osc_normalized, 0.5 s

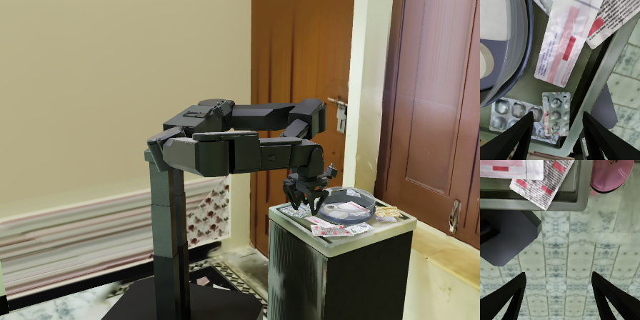R 548 -234 130, 0 0 -100, 77 -64 0, 73. L 496 -46 50, 8 -5 -100, -41 -91 1, 53. Base. Camera 795 -1678 804, -28 90 -34, 96 30 0

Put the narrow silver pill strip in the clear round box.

[0.000, 0.000, 0.000, 0.000, 0.000, 0.000, -0.46, -0.012, -0.001, -0.099, -0.004, 0.009, -0.012, -0.05, 0.000, 0.000, 0.000]
